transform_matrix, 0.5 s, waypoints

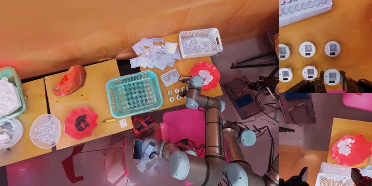R 369 -267 311, 47 1 -88, -3 100 0, 87. L 420 66 38, -16 -1 -99, -10 -99 2, 35. Camera 369 457 1249, 15 -5 -99, -31 -95 0
right matrix: -0.880 -0.025 0.475 0.369 -0.022 1.000 0.012 -0.267 -0.475 0.000 -0.880 0.311; gripper: 0.087
left matrix: 0.982 -0.104 -0.156 0.420 -0.106 -0.994 -0.006 0.066 -0.154 0.023 -0.988 0.038; gripper: 0.035

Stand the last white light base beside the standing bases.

left matrix: 0.987 -0.059 -0.150 0.418 -0.059 -0.998 0.004 0.060 -0.150 0.005 -0.989 0.018; gripper: 0.000
